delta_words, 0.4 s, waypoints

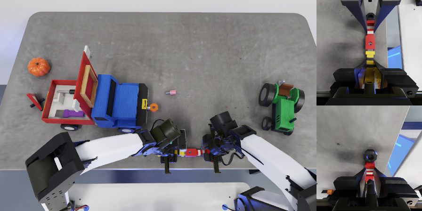R 167 817 174, -31 95 -1, 0 -1 -100, 18. L 65 822 175, 45 89 1, 3 0 -100, 20. Camera 835, 1 91 41, 100 -1 0

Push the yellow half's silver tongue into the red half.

R right 1 down 3 tipright 1 close 18 L right 12 away 1 tipaway 0 close 20
